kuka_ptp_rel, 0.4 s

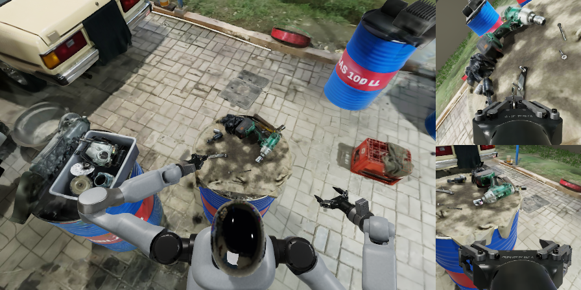R joints -143 47 110 122 53 -31 -48, 304 -453 165, 74 31 -60, 40 -92 2, 102. L joints 154 20 -91 -115 -36 14 0, 538 128 67, 65 -54 -54, -74 -26 -62, 5. Camera -112 41 1252, 52 2 -85, 2 -100 -1

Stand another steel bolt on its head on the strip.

L: PTP_REL {A1 3.44, A2 2.05, A3 2.98, A4 10.12, A5 -33.92, A6 -18.50, A7 6.05}
L: GRIP(0.0)
